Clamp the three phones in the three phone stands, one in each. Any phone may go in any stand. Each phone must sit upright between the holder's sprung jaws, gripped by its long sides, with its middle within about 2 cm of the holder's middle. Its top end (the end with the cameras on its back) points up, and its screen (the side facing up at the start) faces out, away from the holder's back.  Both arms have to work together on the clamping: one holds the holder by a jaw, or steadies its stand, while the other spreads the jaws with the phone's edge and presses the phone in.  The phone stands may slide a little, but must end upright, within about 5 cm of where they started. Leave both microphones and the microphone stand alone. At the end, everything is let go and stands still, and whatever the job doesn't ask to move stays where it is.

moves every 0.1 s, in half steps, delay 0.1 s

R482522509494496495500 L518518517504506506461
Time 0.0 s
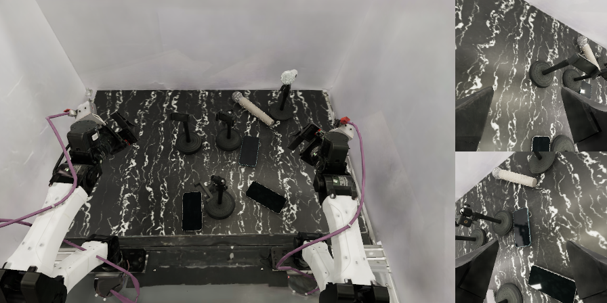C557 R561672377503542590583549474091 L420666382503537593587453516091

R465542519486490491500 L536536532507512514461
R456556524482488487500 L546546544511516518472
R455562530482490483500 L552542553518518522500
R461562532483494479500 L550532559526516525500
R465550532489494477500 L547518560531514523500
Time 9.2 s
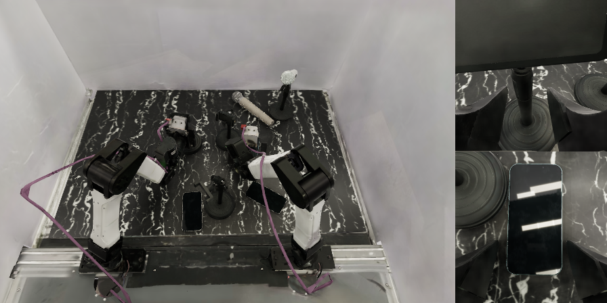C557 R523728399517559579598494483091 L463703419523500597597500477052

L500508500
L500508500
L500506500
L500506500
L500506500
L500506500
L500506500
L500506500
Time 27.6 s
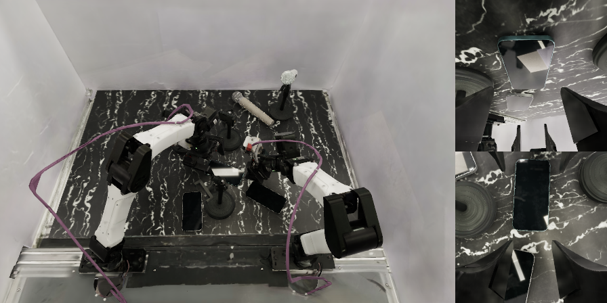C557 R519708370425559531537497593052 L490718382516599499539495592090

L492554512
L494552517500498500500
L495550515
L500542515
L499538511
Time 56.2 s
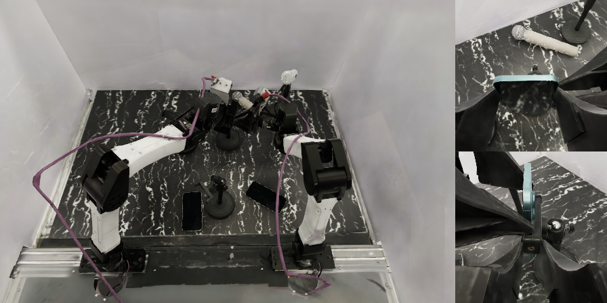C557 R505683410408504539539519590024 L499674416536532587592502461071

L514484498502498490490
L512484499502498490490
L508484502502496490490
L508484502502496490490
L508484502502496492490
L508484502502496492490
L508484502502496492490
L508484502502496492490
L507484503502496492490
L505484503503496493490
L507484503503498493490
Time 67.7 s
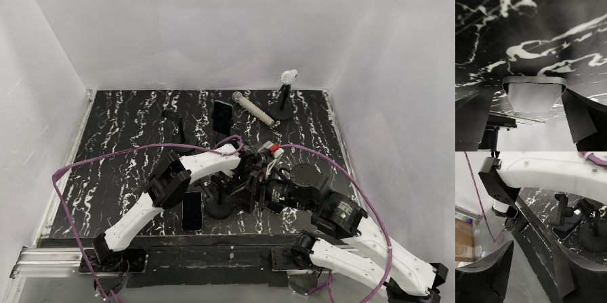C557 R502654324412527539547556568051 L528730358517598493552497585089

L502498514507498499500
L502498514507498499500
L503496512505498498500
L503496512505500498500
L503498512505500498500
L503496512505498498500
L503498512505498498500
L503498512505498498500
L503498512507498499500
L503498512507498499500
L503498512505498498500
L503496512505500498500
L503502512505500498500
L503506512505498498500
L503506512505498498490
L503506512507498499490
L503506512507498499492
L502506514507498499500
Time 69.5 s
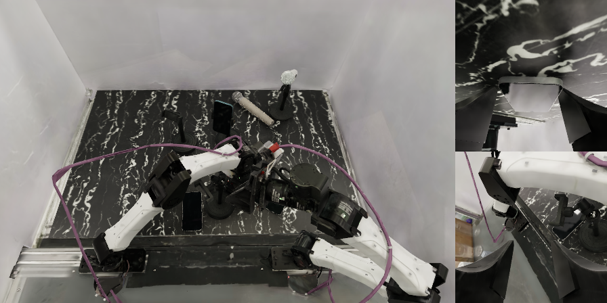C557 R502654324412527539547556568051 L528730357517598492552498585081

L501506516507498499500
L501506516507498499500
L503504517507498499460
L501504516507498499460
L509496519511498496460
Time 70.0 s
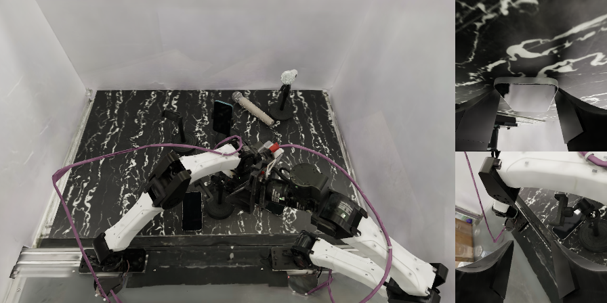C557 R502654324412527539547556568051 L528730357518598492552498585071

L513490524511498494460
L513490524511498494460
L513490524511498494490
L513488524511498494490
L513484524511498494490
L509460519510498498490
L505434513506498501490
L506404511506498501490
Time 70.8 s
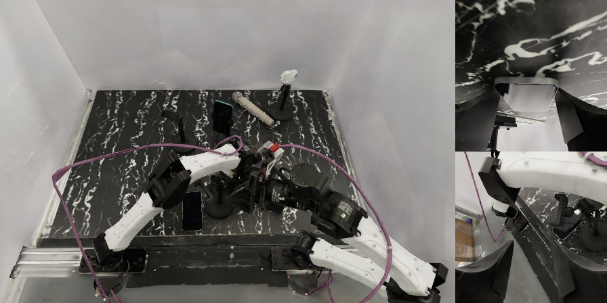C557 R502654324412527539547556568051 L529729358518598494552496585071

L503392504
L493408497
R494502513501504498500 L469432510500502504490
R490502526501506498500 L451452525504504506490
R487504538501510498500 L437456545509508504490
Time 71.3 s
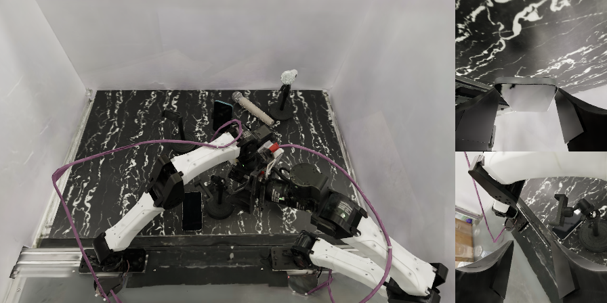C557 R501654325412527539547556568051 L531711361521598499552489585071

R489500532502508501500 L449452542511508501490
R490492531505508503500 L448432555516508494490
R490488535507508503500 L449412553521512492490
R490488544507510503500 L445396556526516488490
R491490538505508503500 L462406544523514489490
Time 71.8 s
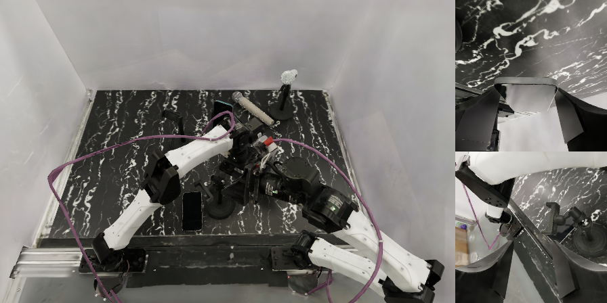C557 R499656331415528543552555566051 L522710369518598502556488582071

R491486538507508503500 L454408547525514490490
R491480538510506507500 L454412551527516490490
R491476549512508508500 L445410556529520489490
R492478536510506507500 L458418547525516490490
R491480538511506505500 L451412548527518489490
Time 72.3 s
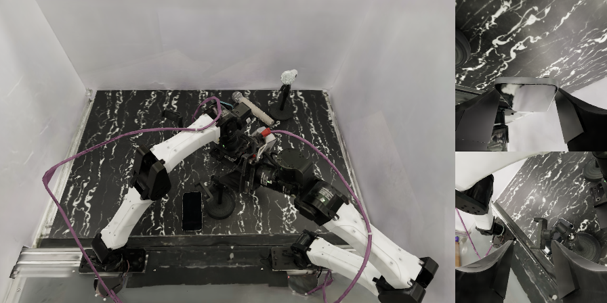C557 R498656341418527551557553563051 L513699378521597511562478575071

R490476540511504505500 L450408545531522490490
R492474549513506506500 L445404547533526491490
R492470556514506507500 L436396547537530491490
R488466554514504507500 L429394548539532492490
R486460544515502509500 L437404541536532493490
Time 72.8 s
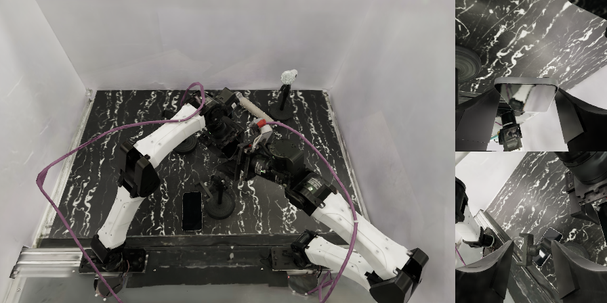C557 R497658350422528556561551560051 L504691384524595519569469565071

R484460548515500509500 L435406536536536495490
R483454550517500510500 L435412531537540497490
R486454540515498509500 L446428521530536497490
R482454543515498509500 L441426519532540497490
R481450544516498512500 L438420515532544497490
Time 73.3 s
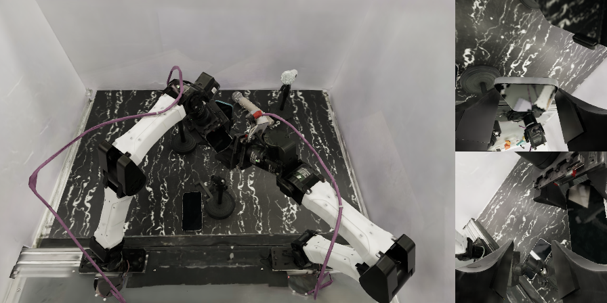C557 R495661361425527560564549559051 L492681389527592528580463547071

R477452553516498512500 L433418511535550496490
R476460557516498512500 L425416509537554497490
R472462555515496511500 L424420502536556499490
R470462554515496511500 L428422502536558499490
R466462553514494513500 L435430498536560499490
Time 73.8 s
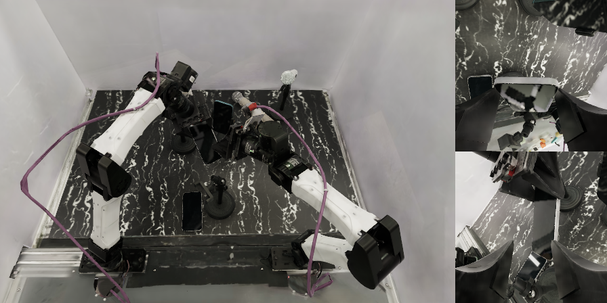C557 R493664371425526562565549558051 L478673391532589533590461520071

R464464554514494513500 L436440494533560500490
R460470552513494515500 L435444492533560500490
R456472552513494515500 L439442494535560496490
R450474554512492517500 L440444492536560495490
R448472555511492518500 L444444492536560495490
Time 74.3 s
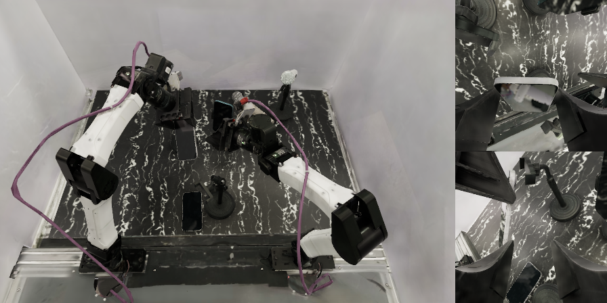C557 R487669382425525561564550559051 L465667391539585534592463487071

R442474559510490520500 L451444497539560492490
R438476557510490522500 L453446500540558490490
R431476558510490522500 L459448503541556488490
R431476554509490524500 L464448507540552486490
R438468542510490522500 L478450510538544485490
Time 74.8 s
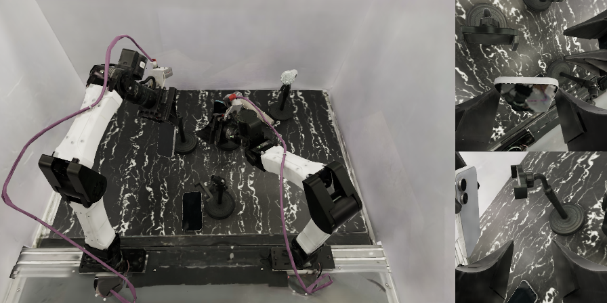C557 R478677393422522559560552560051 L454663392550580534583466456071

R440462529511490523500 L489452510534538483490
R443456522512490521500 L495452511532532484490
R445454518512490521500 L499450513532526484490
R446456512509488518500 L498450514532522484490
R449458505508488517500 L498450514529518485490
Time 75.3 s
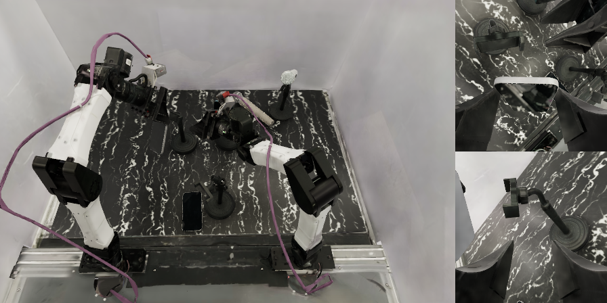C557 R471680401420516558556555562051 L449661394558574533574469440071

R453458500508488515500 L499452511527516484490
R456458499507490514500 L500452509525514485490
R459462498507490514500 L502454510525514485490
R461462499506490511500 L503454508522514486490
R467460495506492511500 L505456504521512488490
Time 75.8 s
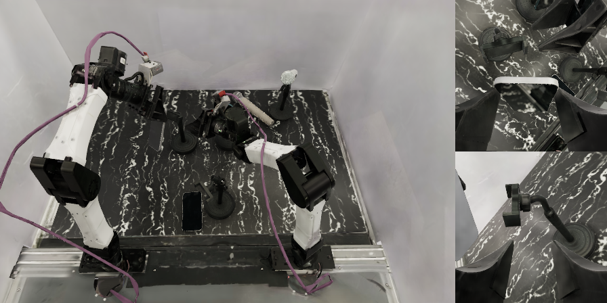C557 R468681403418512557553555564051 L448659396562570535570470435071

R472458494504492511500 L505458503518510489490
R477458492505492509500 L506462501516508490490
R484462492505494509500 L506464501513506491490
R483462494505494509500 L506464501513506491490
R483462494505494509500 L506464501513506491490
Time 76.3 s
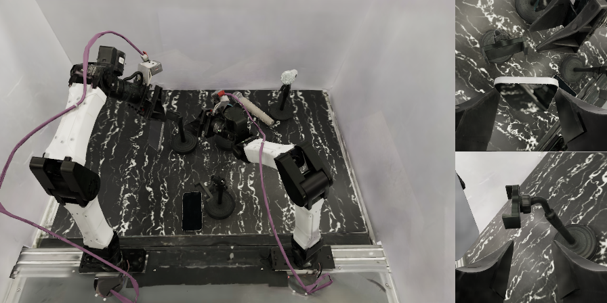C557 R467681403418511556552556565051 L448659396563569534568471433071

R484464492504494506500 L506464501513506491490
R484466492504494506500 L506464501513506491490
R484464492504494506500 L506464501513506491490
R484464492503494508500 L504464500513504491490
R484466492503494508500 L504466502512504493490
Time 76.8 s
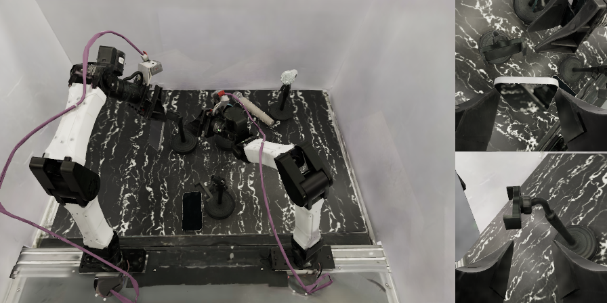C557 R467681403418511556552555565051 L448659396565568534567470432071

R484464492503494508500 L501472503511502494490
R484466492503494508500 L503480504508502497490
R484466492504494506500 L502486505505500498490
R484464492504494506500 L500488504
R484464492504494506500 L500488504
R484466492503494508500 L500488504
R484466492503494508500 L500488504
R484466492503494508500 L500488504
R484466492503494508500 L500488504
R484466492504494506500 L500488504
R483466494504494506500 L500490504
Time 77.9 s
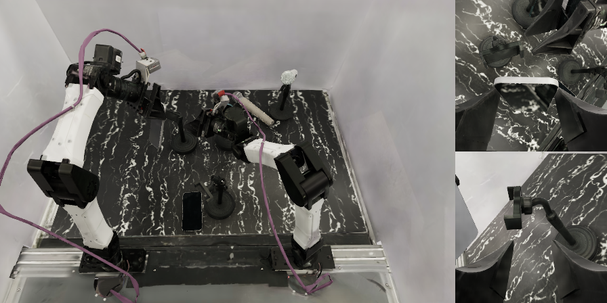C557 R467681403418511556552556565051 L448656396566566535566471430071

R485466495504496506500 L500490504
R485468495504496506500 L500490504
R485468495502496505500 L500490504
R485468495502496505500 L500490504
R485468495502496505500 L500490504
R485470495502496505500 L500490504
R486472493502496505500 L501490503
R487476494502496505500 L501492503
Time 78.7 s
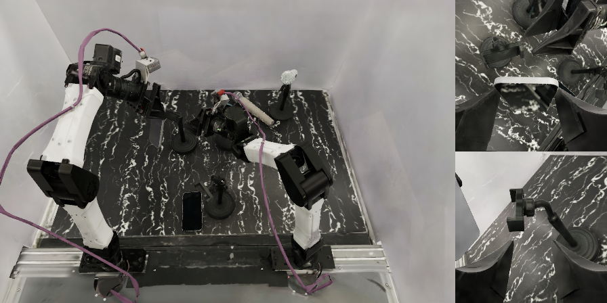C557 R466679403418509556551556566051 L448655396567565536566471430071

R488482492 L501496503
R488482492 L499496502
R488482492
R488482492
R490482493
R490482493
R495484497
R496486498
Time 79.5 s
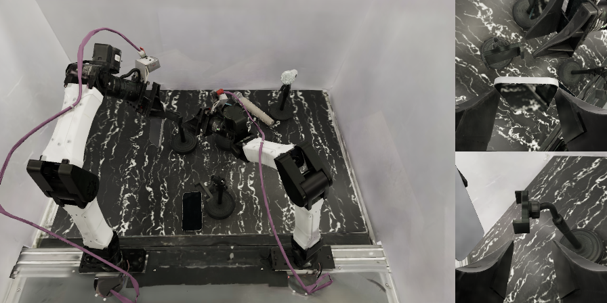C557 R465678403417509555549556566051 L448655396567565536566472430071

R498488499
R498488499
R498488499
R498488499
R498488499
R498488499
R498488499
R498490499
R498492499
R501492498
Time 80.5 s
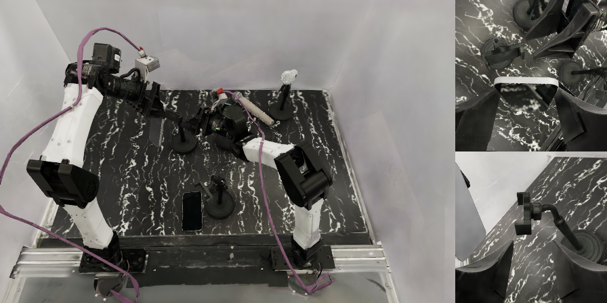C557 R465677403416508554549556567051 L448655396567565537566472430071

R501494498
R501494498
R490492502502500501500
R480490504504498502500
R474488508505498503500
R481500509
R484516510
R488524512498502499500
R485520513
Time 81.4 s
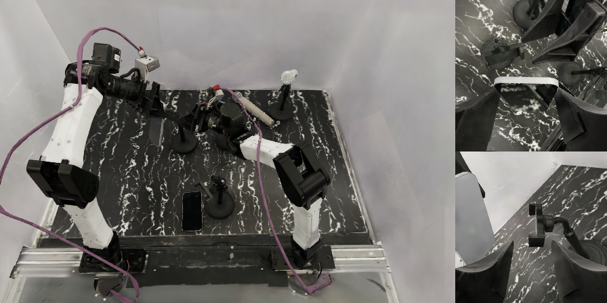C557 R461672403415504553546555570051 L448655396567565537566472430071

R483518512
R482514514500502500500
R488514512
R493516510
R498518508
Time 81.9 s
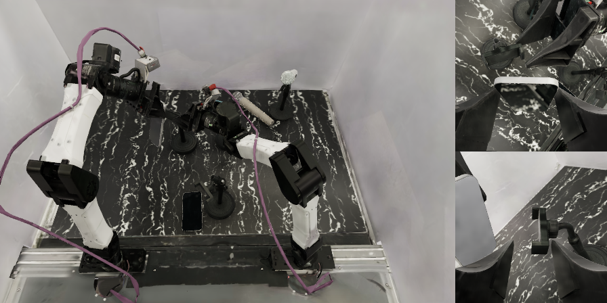C557 R458672403414502552544555571051 L448655396567565537566472430071

R500518509
R500518509
R500518509
R500518509
R500518509
R500518509
R501514507
R502506505
R502498505
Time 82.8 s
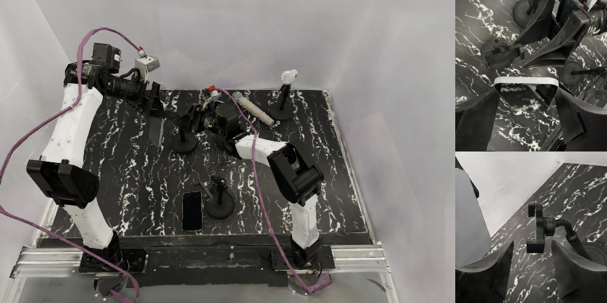C557 R457675404414504552545555570051 L448655396567565537566472430071

R503498504
R503498504
R502498505
R503498504
R502498505
R503498504
R503498504
R503498504
R503498504
R503498504500504500460
R503498504500504500460
R501498503500502500460
R500496500502500501479
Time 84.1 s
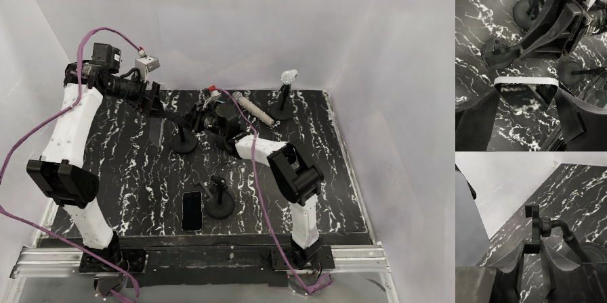C557 R458675405415504553546556569021 L448655396567565537566472430071

R500496500502500501479
R498496499502500501479
hold
R499496497
R499496497
hold
hold
hold
R499496497
R499496497
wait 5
R500500500 L517512521501504503490
R499500502500500500490 L531524541501506507490
L543538560499508511490
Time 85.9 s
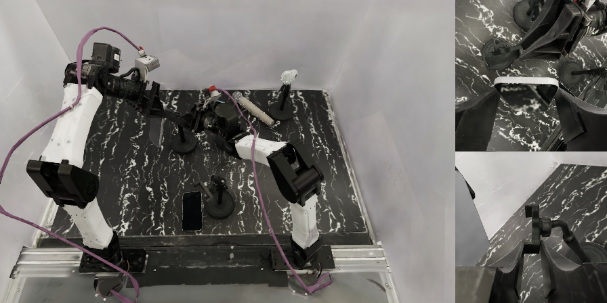C557 R458675405416504553546556569022 L448653397567564538565473429071

L546558566494508513490
L539570554489506515490
L522568539489502515490
L510560525490500513490
L506548516493500510490
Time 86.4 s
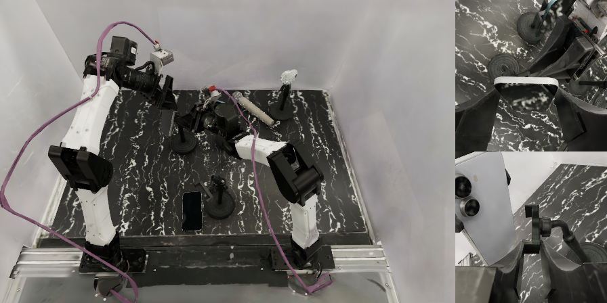C557 R458675405416504553546556569022 L456657407567565536563475426071

L508546517493500510490
L509548519494500508490
L510550520494500508490
L508550521494500508490
L506548520496500509490
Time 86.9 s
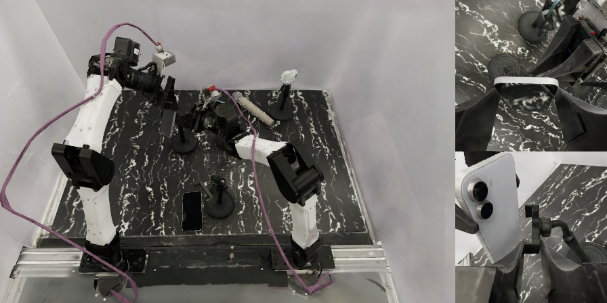C557 R458675405416504553546556569022 L456659409567565535563475426071

L501548521496498509490
L499544522496496509490
L496542518497494512490
L491544514495494511490
L492544512495494511490
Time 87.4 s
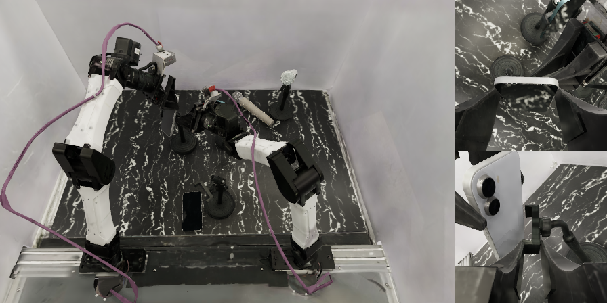C557 R458675405416504553546556569022 L456660410566565536564477426071

L494542508493496510490
L497532507496496509490
L497528507496496509490
L497528507497496507490
L497528505497496507490
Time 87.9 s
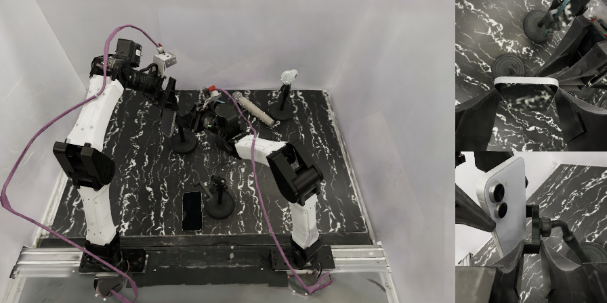C557 R457675405416504553546556569022 L455662411565567536565477427071

L499528506497498507490
L498526504497498507490
L498524504497498507490
L498524504497498507490
L498524504497498507490
L498524504495498506490
L498524504495498506490
